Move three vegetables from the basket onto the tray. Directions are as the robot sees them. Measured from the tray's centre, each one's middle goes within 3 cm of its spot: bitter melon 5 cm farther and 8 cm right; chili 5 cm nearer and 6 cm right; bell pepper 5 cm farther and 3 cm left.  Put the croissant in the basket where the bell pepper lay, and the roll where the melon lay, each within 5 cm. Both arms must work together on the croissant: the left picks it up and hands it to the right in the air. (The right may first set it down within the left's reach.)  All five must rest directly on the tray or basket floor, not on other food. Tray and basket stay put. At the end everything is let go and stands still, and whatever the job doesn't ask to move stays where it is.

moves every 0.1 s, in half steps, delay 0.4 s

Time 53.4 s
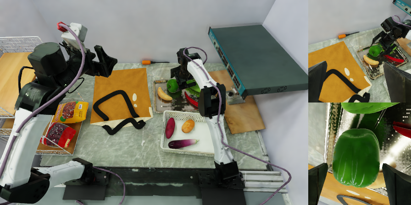C557 R527710421498596527534526410087 L453605370543514589590488458088

R500484496
R498466502506500502500 L504512504500502510500
R498450508512500503500 L506522508501504518500
R494424506526498507500 L523550515500510536500
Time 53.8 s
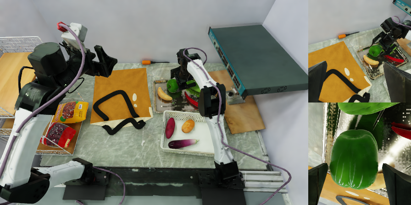C557 R527711421498597526534525409087 L453605370543514589590488458088

R492396504539498510500 L535578524498516550500
R487370481557496513496 L558616535493524568492
R479350471573494519500 L568646543492530578492
R473356429579492522492 L576660545492538584489
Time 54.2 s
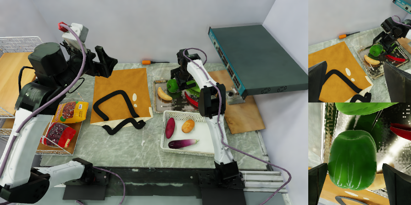C557 R528711420498597526534525409087 L454605370544514589590491457088

R468364409583490526494 L576666543492544586494
R469380389581490530490 L576662541494552586491
R472390379578492533494 L576660537496556584494
R474396375574492537491 L576658533496562580491
